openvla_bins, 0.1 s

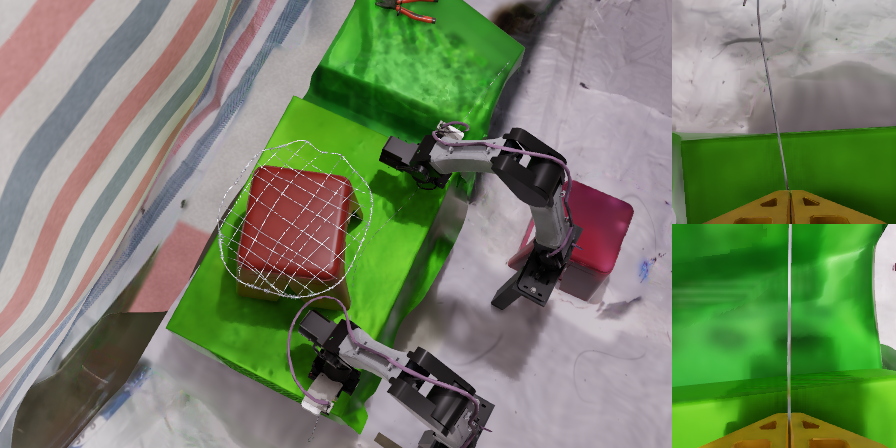R 238 -147 1687, 27 -18 95, 85 51 -15, 0. L -19 364 1523, -24 70 68, -88 -45 15, 1. Camera 1583, 0 -30 -95

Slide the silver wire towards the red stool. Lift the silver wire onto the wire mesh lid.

126 136 118 129 122 123 0 124 132 118 128 129 133 0
